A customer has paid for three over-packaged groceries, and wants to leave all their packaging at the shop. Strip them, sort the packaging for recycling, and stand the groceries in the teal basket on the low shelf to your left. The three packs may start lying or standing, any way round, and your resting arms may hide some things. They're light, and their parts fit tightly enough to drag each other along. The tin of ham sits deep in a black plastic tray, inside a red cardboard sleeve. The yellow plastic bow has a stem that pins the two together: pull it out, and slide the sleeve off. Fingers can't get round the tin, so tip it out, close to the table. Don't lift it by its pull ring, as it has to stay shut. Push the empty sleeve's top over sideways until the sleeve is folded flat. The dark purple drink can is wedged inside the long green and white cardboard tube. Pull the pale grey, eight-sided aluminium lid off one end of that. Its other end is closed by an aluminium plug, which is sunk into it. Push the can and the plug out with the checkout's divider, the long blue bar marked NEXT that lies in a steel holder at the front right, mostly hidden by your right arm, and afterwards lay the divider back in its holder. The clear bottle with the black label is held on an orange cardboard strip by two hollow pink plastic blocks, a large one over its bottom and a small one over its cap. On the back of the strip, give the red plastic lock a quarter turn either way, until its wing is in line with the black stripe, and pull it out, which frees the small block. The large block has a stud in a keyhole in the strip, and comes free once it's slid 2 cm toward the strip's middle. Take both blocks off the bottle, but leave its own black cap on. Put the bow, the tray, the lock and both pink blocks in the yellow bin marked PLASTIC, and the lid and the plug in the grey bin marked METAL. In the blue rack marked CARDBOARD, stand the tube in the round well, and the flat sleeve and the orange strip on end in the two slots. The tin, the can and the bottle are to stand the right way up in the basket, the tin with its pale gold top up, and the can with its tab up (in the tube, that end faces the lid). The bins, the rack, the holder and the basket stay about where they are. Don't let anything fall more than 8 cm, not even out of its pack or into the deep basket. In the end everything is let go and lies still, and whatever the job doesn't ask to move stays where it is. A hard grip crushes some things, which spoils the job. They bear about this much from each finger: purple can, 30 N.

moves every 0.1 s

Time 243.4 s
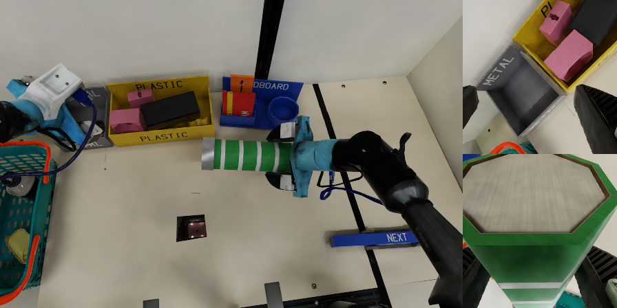C565 R527644321450580534496537407068 L423624341506578562571540442090

R507485523510505502490 L586485503503535509500
R507485523510505502490 L587485499503535509500
R508485523510506501490 L587486493504535509500
R509484523510506501490 L586487489504536509500
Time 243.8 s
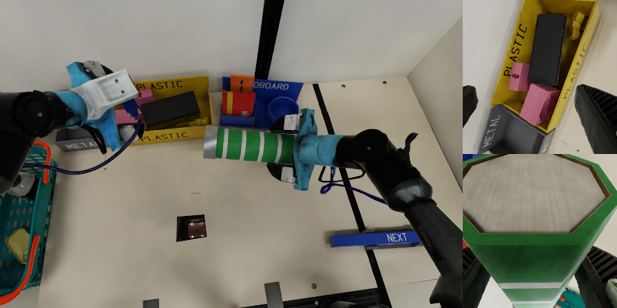C565 R529641326450576541492544410068 L452618340523577559537549421090

R509483523510506501490 L585490483505536509500
R510483522510506501490 L583492479505536509500
R509483521509506501490 L575496479505532508500
R509484519509506501490 L567500481504528507500
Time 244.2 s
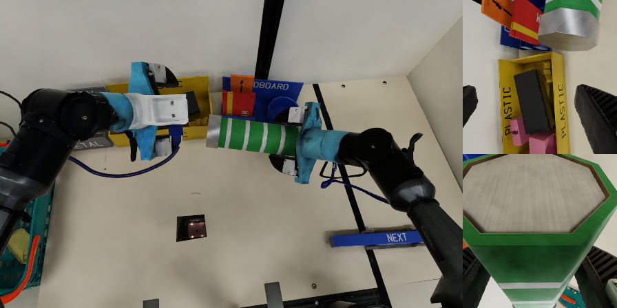C565 R530638331451573548488549414068 L478614333538577551500556417090

R507485516508504501490 L551505488503521505500
R507486514508504501490 L538508494502515503500
R506489511506503500490 L522507499501508502500
R505491509505503500490 L512505501501503501500
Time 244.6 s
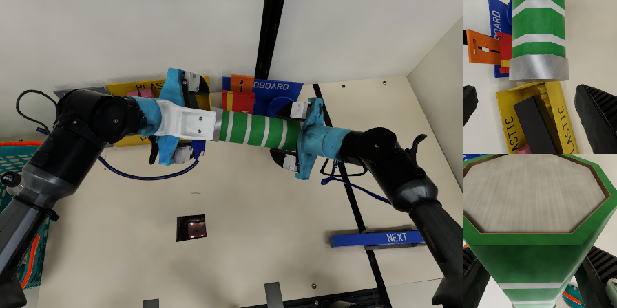C565 R531636333451570552487553416068 L489616331543578546484557419090

R505493507503503500490 L507502502
R505494507503503500490 L504501502
R505494507503503500490 L503501503
R505494507503503500490 L503502503
R505494507503503500490 L503501503
